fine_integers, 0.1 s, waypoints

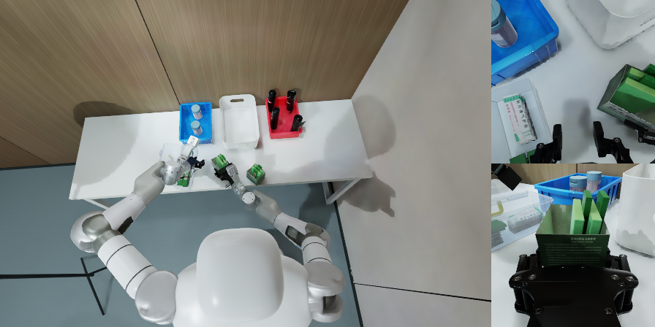R 573 91 52, 82 52 -25, 53 -85 0, 66. L 587 201 128, 55 -28 -79, -45 -89 0, 34. Camera 64 -21 1286, 39 -1 -92, -5 -100 -1
57280,9067,5214,-21629,-6236,-16672,6560,58665,20077,12798,27568,-6532,9533,3423

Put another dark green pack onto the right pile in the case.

57210,9018,5206,-21577,-6125,-16841,6204,58260,18406,13120,26160,-7414,10946,3350
